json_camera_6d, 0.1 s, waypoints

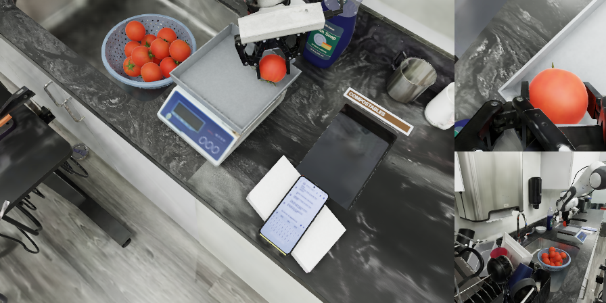R 98 -172 699, 17 60 78, -98 15 10, 58. Camera 672, 6 -41 -91
{"arm": {"position": [0.098, -0.172, 0.699], "rotation": [0.058, 0.787, -0.614, -0.983, 0.152, 0.102], "gripper": 0.058}}

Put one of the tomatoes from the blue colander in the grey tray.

{"arm": {"position": [0.111, -0.170, 0.705], "rotation": [0.051, 0.785, -0.618, -0.980, 0.160, 0.122], "gripper": 0.019}}
